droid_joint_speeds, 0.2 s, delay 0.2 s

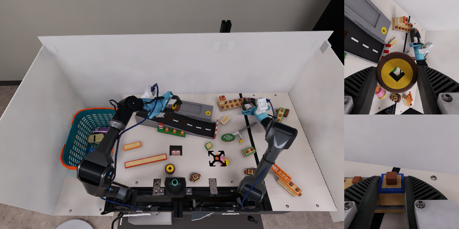R joints -30 129 -67 -54 -52 27, 544 -413 46, 94 21 -26, 22 -98 1, 31. L joints -19 82 -79 -42 54 -25, 331 37 286, 40 -70 -58, 16 -57 80, 51. Camera -196 35 1006, 56 2 -83, 0 -100 -2

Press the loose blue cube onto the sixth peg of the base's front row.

[0.00, 0.04, 0.02, 0.04, 0.00, -0.04, 1.00, 0.00, 0.00, 0.00, 0.00, 0.00, 0.00, 0.88]
